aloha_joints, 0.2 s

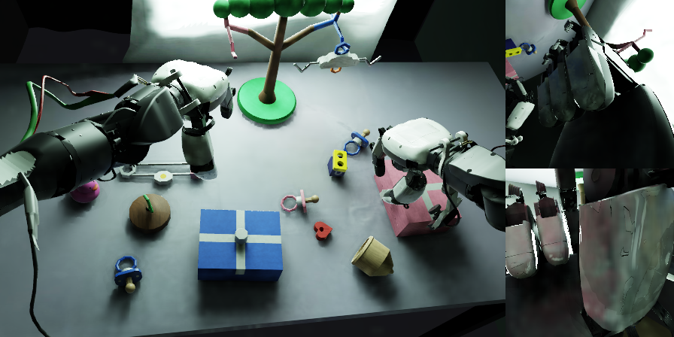R joints -34 -53 34 79 46 -134, 371 -130 79, 1 21 -98, -100 -8 -3, 32, tips 15 100 78, 14 42 83, 21 74 13, 40 72 5, 56 71 -7. L joints 29 -34 43 -43 -11 91, 402 175 165, -11 -57 -81, 96 -28 6, 95, tips 19 -129 80, 21 -9 84, 20 -73 15, 36 -72 4, 53 -71 -8. Camera -5 209 702, 54 -14 -83, -9 -99 11
[0.510, -0.600, 0.750, -0.750, -0.191, 1.584, 1.00, 0.019, -0.129, 0.080, 0.021, -0.009, 0.084, 0.020, -0.073, 0.015, 0.036, -0.072, 0.004, 0.053, -0.071, -0.008, -0.602, -0.925, 0.587, 1.382, 0.808, -2.332, 0.34, 0.015, 0.100, 0.078, 0.014, 0.042, 0.083, 0.021, 0.074, 0.013, 0.040, 0.072, 0.005, 0.056, 0.071, -0.007]

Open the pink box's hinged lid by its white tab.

[0.510, -0.600, 0.750, -0.750, -0.191, 1.584, 1.00, 0.019, -0.129, 0.080, 0.021, -0.009, 0.084, 0.020, -0.073, 0.015, 0.036, -0.072, 0.004, 0.053, -0.071, -0.008, -0.617, -0.928, 0.599, 1.389, 0.789, -2.321, 0.32, 0.015, 0.100, 0.078, 0.014, 0.042, 0.083, 0.021, 0.074, 0.013, 0.040, 0.072, 0.005, 0.056, 0.071, -0.007]
